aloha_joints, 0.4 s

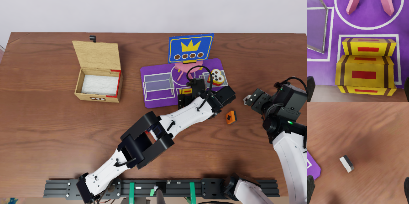R joints -20 70 41 -17 10 10, 307 -395 161, 58 -41 -71, -57 -82 1, 93. L joints -58 139 113 -51 -35 -60, 363 -128 61, 58 15 -80, 15 -99 -8, 93. Camera 67 36 793, 35 -1 -94, 0 -100 1
[-1.008, 2.428, 1.977, -0.883, -0.602, -1.046, 0.98, -0.341, 1.223, 0.709, -0.292, 0.176, 0.174, 0.98]

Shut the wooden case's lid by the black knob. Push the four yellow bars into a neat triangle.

[-1.023, 2.380, 1.999, -0.885, -0.605, -1.066, 0.99, -0.341, 1.223, 0.709, -0.292, 0.176, 0.174, 0.99]
